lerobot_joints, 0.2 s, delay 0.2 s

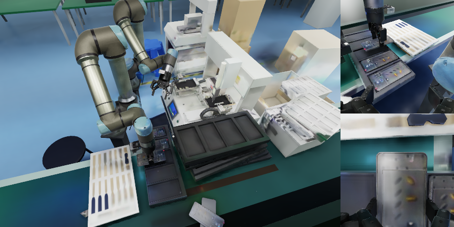R joints 30 -97 135 -129 -89 283, 302 -494 90, 2 0 -100, -30 96 -1, 75. L joints 45 -87 129 -163 -135 231, 311 -137 225, -25 -75 -61, -95 31 1, 87. Camera 442 -916 963, -5 66 -75, 100 7 0
{"right_j1.pos": 30.1, "right_j2.pos": -96.8, "right_j3.pos": 134.7, "right_j4.pos": -129.4, "right_j5.pos": -88.8, "right_j6.pos": 283.4, "right_grip.pos": 85, "left_j1.pos": 45.3, "left_j2.pos": -87.2, "left_j3.pos": 129.1, "left_j4.pos": -162.7, "left_j5.pos": -134.8, "left_j6.pos": 230.7, "left_grip.pos": 99}

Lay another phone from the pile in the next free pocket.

{"right_j1.pos": 33.9, "right_j2.pos": -92.3, "right_j3.pos": 134.1, "right_j4.pos": -133.3, "right_j5.pos": -88.9, "right_j6.pos": 287.3, "right_grip.pos": 39, "left_j1.pos": 45.3, "left_j2.pos": -87.2, "left_j3.pos": 129.1, "left_j4.pos": -162.7, "left_j5.pos": -134.8, "left_j6.pos": 230.7, "left_grip.pos": 100}
